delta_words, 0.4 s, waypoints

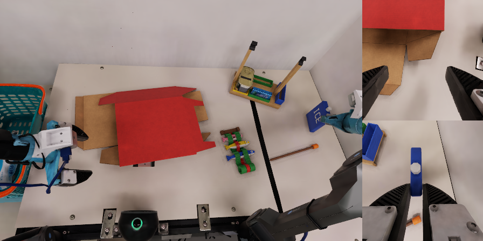R 585 613 366, 6 82 56, 99 -1 -10, 18. L -212 622 207, 58 79 19, 25 5 -97, 92. Camera 711, 9 88 47, 99 -10 0

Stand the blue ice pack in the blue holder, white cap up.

R left 14 up 52 away 19 tipaway 2 cw 3 tipright 2 close 18 L right 0 tipaway 0 open 1
